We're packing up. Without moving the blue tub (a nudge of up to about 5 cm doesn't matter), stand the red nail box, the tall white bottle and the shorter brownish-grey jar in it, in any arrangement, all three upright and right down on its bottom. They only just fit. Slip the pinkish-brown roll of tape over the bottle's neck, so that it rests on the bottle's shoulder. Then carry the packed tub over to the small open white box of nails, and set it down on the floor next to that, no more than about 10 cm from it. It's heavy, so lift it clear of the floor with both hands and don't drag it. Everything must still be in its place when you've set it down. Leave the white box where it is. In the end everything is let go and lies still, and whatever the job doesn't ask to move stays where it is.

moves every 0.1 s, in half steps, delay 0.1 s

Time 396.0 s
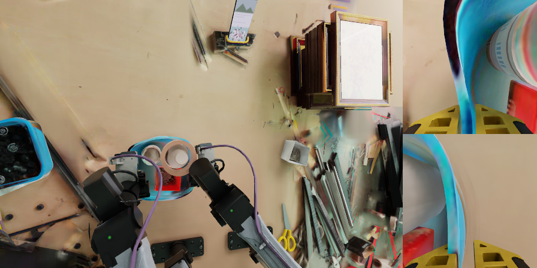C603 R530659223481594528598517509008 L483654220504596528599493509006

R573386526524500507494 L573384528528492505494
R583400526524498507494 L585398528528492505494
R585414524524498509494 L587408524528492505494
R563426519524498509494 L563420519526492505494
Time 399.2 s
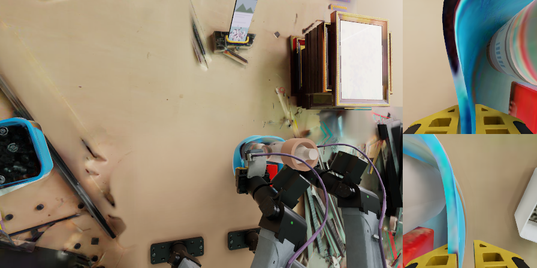C603 R617653224480594527598519506008 L569647221501595530600497506006

R520452539528494505494 L518462535526488499494
R516452541530494505494 L514464537526488499494
R512448543530496505494 L510460539528488499494
R508450542530496505494 L508464540528490499494
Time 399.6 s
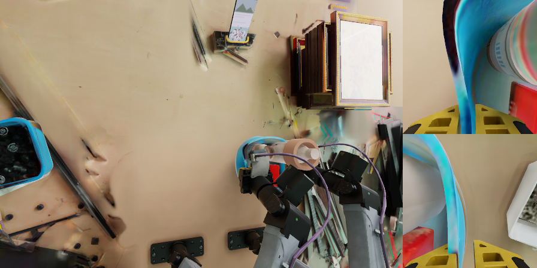C603 R620656223479594526598520507008 L572649220500596529600498507006

R506454540530496505494 L504466540528490499494
R504458538530496505494 L502472538526490499494
R504464536528498505494 L502478536524490499494
R502468532526498505494 L500478534524490499494
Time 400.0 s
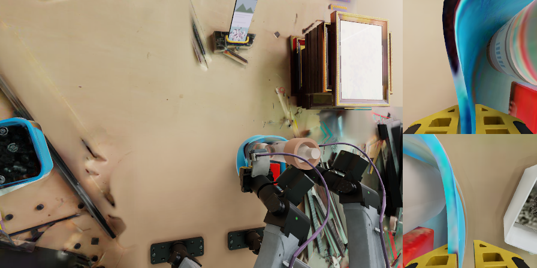C603 R621656224479594528598519507008 L573649221500595531600497508006

R500468532526498505494 L498480534522490501494
R500464532526498505494 L498474534522490501494
R500458532526496505494 L500470534522490501494
R500454534526496505494 L500466534524490499494
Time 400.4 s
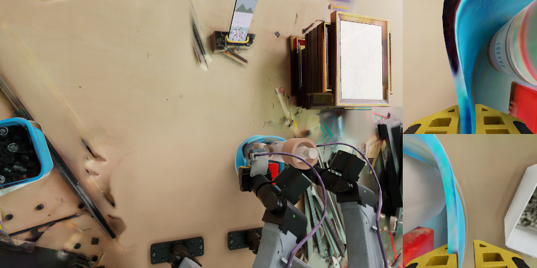C603 R621658224479594528598520507008 L573651221500595531600498508006

R500454534526496505494 L498464534524490499494
R500454532526496505494 L498464534524490499494
R500454532526498505494 L498464532522490501494
R499454530526498505494 L498464532522490501494
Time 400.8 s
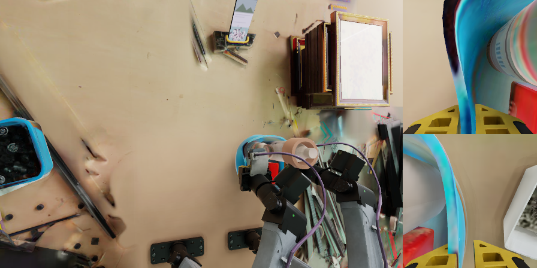C603 R621658225479594528598519507008 L573652221500595531600497508006

R499454530526498507494 L498462532522490501494
R501460530526496505494 L498468532522490501494
R501464530526496505494 L498474532522492499494
R501464530526496505494 L498474532522490499494
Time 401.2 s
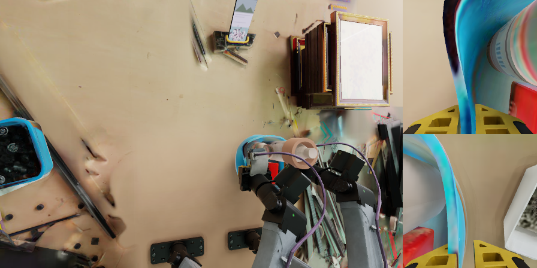C603 R621659224479594528598519507008 L573652221500595531600498508006

R500466532526496505494 L498476532522490499494
R500466532526496505494 L498478534522490499494
R500464532526496505494 L498476534522490499494
R500466532524496505494 L500478534522492499494
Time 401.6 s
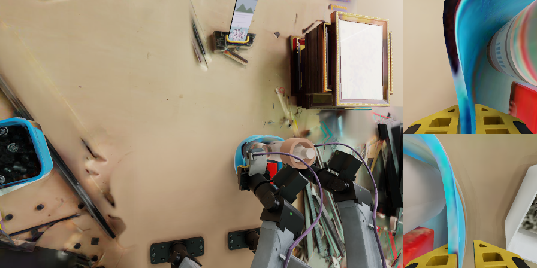C603 R621661224479594528598519507008 L573654221500595531600498508006

R500468534524496505494 L500478534522492499494
R500466532524496505494 L500478534522492499494
R500470532524498507494 L498480532522492501494
R499472530524498507494 L498480532522492501494
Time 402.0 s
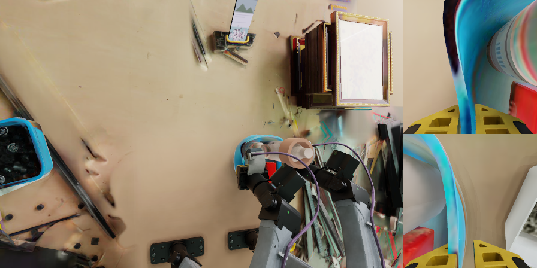C603 R621662225480594529598519507008 L573656221500595532600497508006

R499470530524498507494 L498478532522492501494
R500470532524496507494 L498478534522492501494
R500470534524496505494 L500480536522492501494
R502466534524498505494 L500476536522492501494
